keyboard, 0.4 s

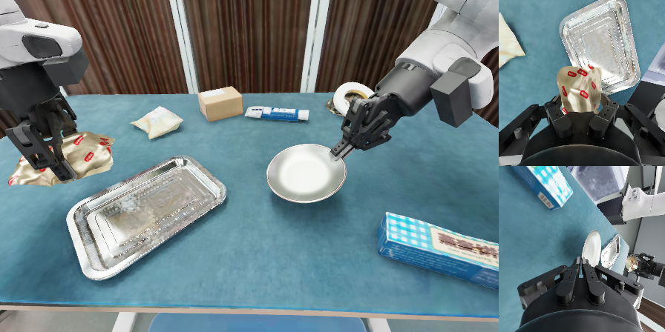R 156 244 311, -65 72 -23, -68 -69 -25, 3. L -301 230 287, 0 100 0, 36 0 -93, 80. Camera 335, -2 66 75, 100 3 0

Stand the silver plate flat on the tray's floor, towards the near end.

R> a49 f1 s2 q4 j1 x3
